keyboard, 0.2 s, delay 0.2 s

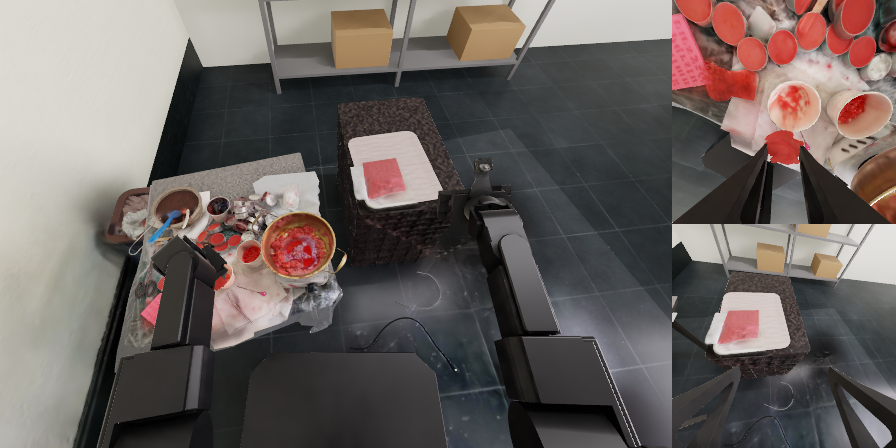R 302 519 384, 8 54 83, 99 -15 0, 99. L -291 637 208, 3 100 4, 63 -5 78, 35. Base. Camera 730, 0 87 50, 100 0 0

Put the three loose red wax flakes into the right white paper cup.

L> d12 r5 w28 i2 q5 l2 x4
